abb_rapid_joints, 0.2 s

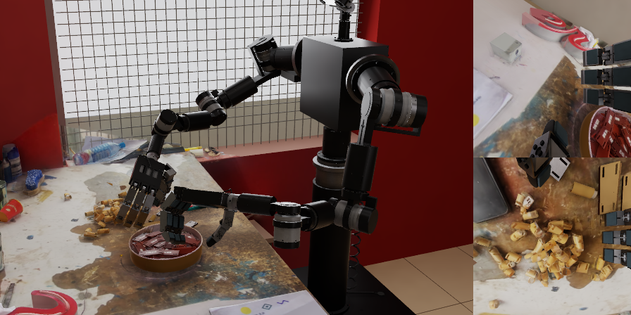R joints 153 -71 -126 -36 -94 -50 90, 629 -125 40, 19 -47 -86, -86 -50 8, 114, tips -113 -40 144, -160 -171 126, -137 -196 130, -109 -214 123. L joints -96 -69 -141 89 -83 -83 -76, 580 375 150, 25 32 -92, 96 -21 19, 58, tips -112 60 135, -120 128 137, -94 145 136, -70 163 128. Camera 938 1678 887, -32 -88 -34, -94 34 0
T_ROB_R: MoveAbsJ [153.0,-70.5,-126.4,-36.1,-93.6,-49.9,90.4], vmax, fine, tool0;
T_ROB_R: g_MoveTo 114.0;
T_ROB_R: Set_thumb [-112.6,-40.3,144.1];
T_ROB_R: Set_index [-159.6,-170.5,125.6];
T_ROB_R: Set_middle [-136.6,-196.0,130.4];
T_ROB_R: Set_ring [-109.3,-214.2,122.7];
T_ROB_L: MoveAbsJ [-96.3,-69.2,-141.5,89.0,-83.1,-82.9,-75.8], vmax, fine, tool0;
T_ROB_L: g_MoveTo 58.1;
T_ROB_L: Set_thumb [-112.1,60.4,134.6];
T_ROB_L: Set_index [-120.4,127.8,136.9];
T_ROB_L: Set_middle [-94.0,144.7,135.8];
T_ROB_L: Set_ring [-70.3,163.5,127.8];

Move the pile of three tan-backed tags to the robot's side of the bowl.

T_ROB_R: MoveAbsJ [155.1,-70.2,-126.6,-31.9,-88.4,-55.1,84.4], vmax, fine, tool0;
T_ROB_R: Set_middle [-136.5,-195.9,130.4];
T_ROB_R: Set_ring [-108.9,-213.6,123.0];
T_ROB_L: g_MoveTo 57.2;
T_ROB_L: Set_thumb [-112.4,61.1,134.0];
T_ROB_L: Set_index [-120.3,127.7,136.9];
T_ROB_L: Set_middle [-94.1,144.8,135.8];
